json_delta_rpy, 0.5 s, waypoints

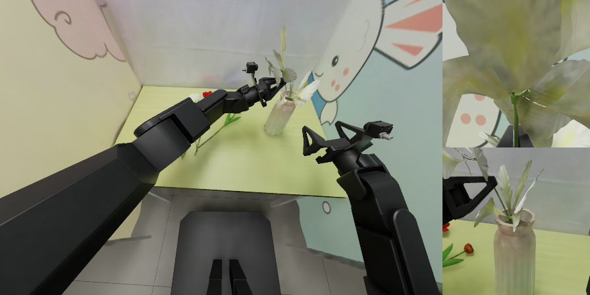R 456 -257 242, 98 18 -9, 18 -98 0, 99. L 640 -182 256, 16 -91 39, -97 -8 22, 3. Base. Camera 217 25 550, 49 0 -87, 0 -100 0

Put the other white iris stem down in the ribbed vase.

{"right": {"position": {"x": 0.1, "y": 0.1, "z": -0.2}, "rotation": {"roll": 0.0, "pitch": 0.1, "yaw": 0.0}, "grip": 1.00}, "left": {"position": {"x": -4.1, "y": -13.9, "z": -17.6}, "rotation": {"roll": 2.4, "pitch": -0.9, "yaw": -0.3}, "grip": 0.00}}
